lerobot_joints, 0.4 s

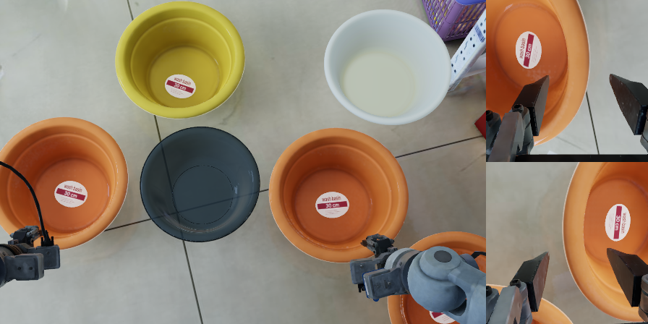R joints -61 21 -19 116 -20 -27 -34, 297 -249 159, 30 18 -94, 93 16 32, 55. L joints 87 -32 -28 -102 28 7 50, 346 400 158, 33 -13 -94, -94 0 -33, 55. Camera 92 10 1440, 31 -1 -95, -4 -100 0
{"right_j1.pos": -61.5, "right_j2.pos": 21.3, "right_j3.pos": -19.5, "right_j4.pos": 116.0, "right_j5.pos": -19.7, "right_j6.pos": -26.7, "right_j7.pos": -34.1, "right_grip.pos": 54, "left_j1.pos": 87.1, "left_j2.pos": -32.4, "left_j3.pos": -28.2, "left_j4.pos": -101.5, "left_j5.pos": 28.0, "left_j6.pos": 6.6, "left_j7.pos": 49.8, "left_grip.pos": 54}

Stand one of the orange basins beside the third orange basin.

{"right_j1.pos": -60.7, "right_j2.pos": 25.4, "right_j3.pos": -20.8, "right_j4.pos": 112.5, "right_j5.pos": -22.8, "right_j6.pos": -26.7, "right_j7.pos": -34.3, "right_grip.pos": 54, "left_j1.pos": 87.1, "left_j2.pos": -32.4, "left_j3.pos": -28.2, "left_j4.pos": -101.5, "left_j5.pos": 28.0, "left_j6.pos": 6.6, "left_j7.pos": 49.8, "left_grip.pos": 54}
